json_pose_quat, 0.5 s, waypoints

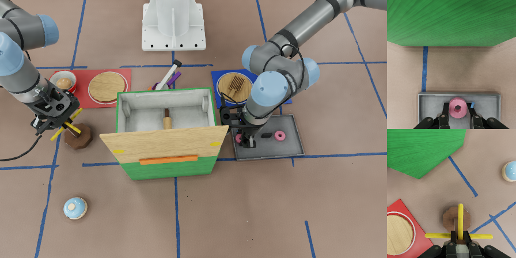R 496 -328 125, 0 1 -100, 81 -59 0, 17. L 526 226 16, 0 0 -100, -100 -3 0, 36. Camera 844 2 810, -41 7 -91, 6 100 4
{"right": {"position": [0.496, -0.328, 0.125], "rotation": [0.003, -0.891, -0.453, -0.003], "gripper": 0.017}, "left": {"position": [0.526, 0.226, 0.016], "rotation": [0.001, -0.718, 0.696, 0.000], "gripper": 0.036}}

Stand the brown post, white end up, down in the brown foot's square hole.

{"right": {"position": [0.496, -0.329, 0.118], "rotation": [0.002, -0.892, -0.453, -0.001], "gripper": 0.000}, "left": {"rotation": [0.002, -0.718, 0.696, 0.001], "gripper": 0.000}}
